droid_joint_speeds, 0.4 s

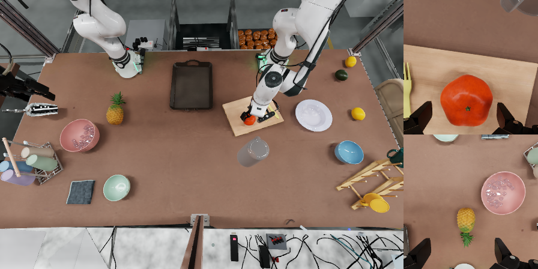R joints 5 -1 -9 -91 0 84 -5, 520 -556 455, -11 0 -99, 4 -100 0, 89. L joints -10 9 -17 -144 8 153 -60, 413 307 63, 1 0 -100, 43 -90 0, 90. Camera 824 28 930, -33 -2 -94, 0 100 -2

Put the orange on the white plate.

[0.00, 0.00, 0.00, 0.00, 0.00, 0.00, 0.00, 0.00, -0.02, 0.09, 0.03, 0.01, 0.07, 0.07, -0.05, 0.00]
